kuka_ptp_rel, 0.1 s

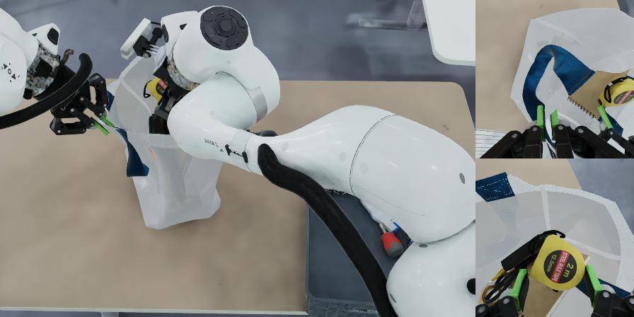R joints 34 23 8 -88 -6 142 -26, 613 110 234, 41 36 -84, 88 -39 26, 65. L joints -4 -8 -4 -120 -29 120 -39, 535 230 228, 9 -43 -90, 66 -65 38, 7. Camera -97 -26 1045, 56 0 -83, 0 -100 0

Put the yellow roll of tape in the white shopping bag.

R: PTP_REL {A1 0.08, A2 0.28, A3 -0.01, A4 0.11, A5 -0.08, A6 0.16, A7 0.06}
R: GRIP(25.6)
L: GRIP(0.0)
